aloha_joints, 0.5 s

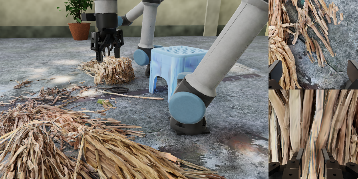R joints -223 -97 127 -116 -88 32, 370 -537 143, -2 7 -100, -97 -25 0, 23. L joints -205 -117 117 -89 -91 17, 323 381 299, -1 0 -100, -66 -75 1, 85. Camera 297 1131 455, -8 -93 -35, -100 9 0
[-3.572, -2.048, 2.046, -1.560, -1.580, 0.290, 1.00, -3.900, -1.693, 2.211, -2.028, -1.529, 0.562, 0.27]

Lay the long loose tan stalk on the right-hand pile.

[-3.572, -2.048, 2.046, -1.560, -1.580, 0.290, 1.00, -3.735, -1.787, 2.078, -1.824, -1.533, 0.477, 0.35]
